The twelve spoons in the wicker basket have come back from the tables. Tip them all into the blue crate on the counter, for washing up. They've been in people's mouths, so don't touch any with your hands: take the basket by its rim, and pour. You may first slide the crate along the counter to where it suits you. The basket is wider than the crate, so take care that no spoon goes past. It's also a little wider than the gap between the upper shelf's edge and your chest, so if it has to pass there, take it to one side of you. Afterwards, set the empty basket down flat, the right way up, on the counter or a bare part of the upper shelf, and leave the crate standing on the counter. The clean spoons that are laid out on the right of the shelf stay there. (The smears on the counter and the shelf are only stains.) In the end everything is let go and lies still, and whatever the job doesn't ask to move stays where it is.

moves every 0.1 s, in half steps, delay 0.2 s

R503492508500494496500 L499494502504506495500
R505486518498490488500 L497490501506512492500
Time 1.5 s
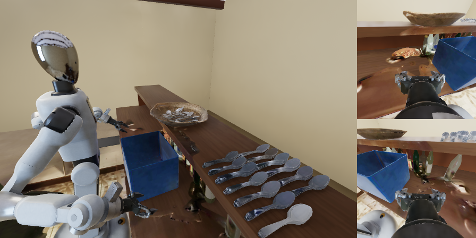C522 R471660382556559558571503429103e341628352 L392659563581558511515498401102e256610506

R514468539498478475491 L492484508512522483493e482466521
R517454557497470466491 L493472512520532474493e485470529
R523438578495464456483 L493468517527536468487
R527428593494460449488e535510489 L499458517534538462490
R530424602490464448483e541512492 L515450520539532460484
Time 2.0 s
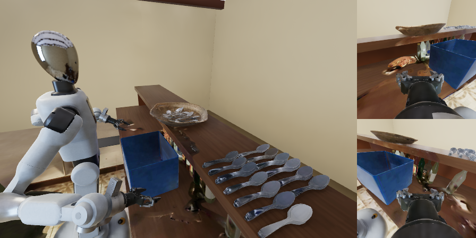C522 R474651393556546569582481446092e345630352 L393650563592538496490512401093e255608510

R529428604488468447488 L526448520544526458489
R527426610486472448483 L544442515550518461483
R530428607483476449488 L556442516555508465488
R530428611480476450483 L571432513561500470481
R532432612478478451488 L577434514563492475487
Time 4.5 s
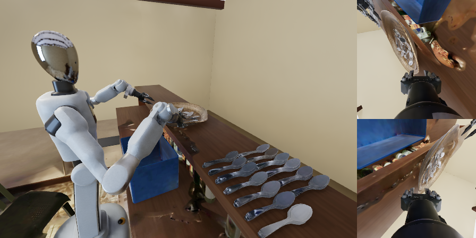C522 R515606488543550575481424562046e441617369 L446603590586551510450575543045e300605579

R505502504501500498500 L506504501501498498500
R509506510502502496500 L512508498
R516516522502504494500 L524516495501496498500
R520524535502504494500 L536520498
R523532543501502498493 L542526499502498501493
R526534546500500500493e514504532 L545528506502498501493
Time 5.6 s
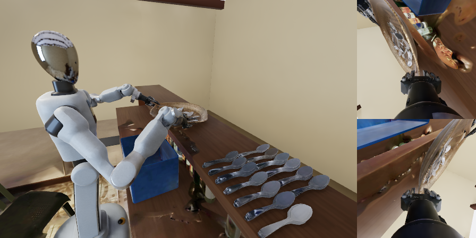C522 R524614500548546574479424561035e443620378 L460611591585550514449575543035e308599585

R501500503500500500465 L504500500498500499465
R499500502500500500477 L503500499500500500477
R500502500500500500495 L499504502
R500502500500500500495 L499504502
R500502500500500500495 L499504502
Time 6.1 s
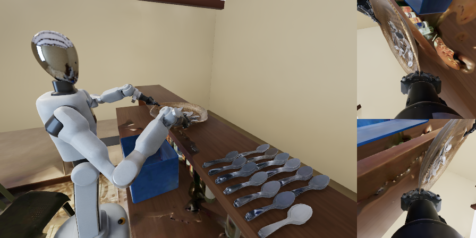C522 R525614501548546574479423561005e444620379 L461611591586550514450575542005e309600585

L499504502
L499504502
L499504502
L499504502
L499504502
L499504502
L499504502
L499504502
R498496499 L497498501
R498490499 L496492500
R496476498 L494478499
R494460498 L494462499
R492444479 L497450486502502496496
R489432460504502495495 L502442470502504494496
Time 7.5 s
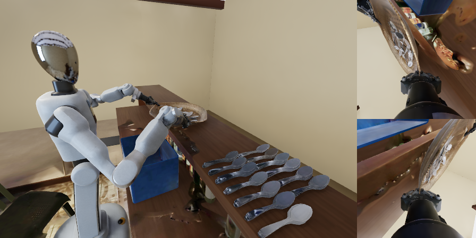C522 R524613501547548574481424562005e443619377 L459609591585552513448575541005e310599585

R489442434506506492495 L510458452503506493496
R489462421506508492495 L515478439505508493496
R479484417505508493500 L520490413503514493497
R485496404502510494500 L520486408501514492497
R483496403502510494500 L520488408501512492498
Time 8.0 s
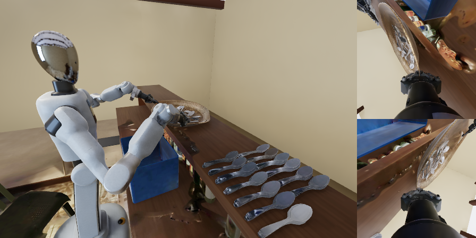C522 R521605484554544572481423561000e439617367 L462604580587548511452575546003e312600586

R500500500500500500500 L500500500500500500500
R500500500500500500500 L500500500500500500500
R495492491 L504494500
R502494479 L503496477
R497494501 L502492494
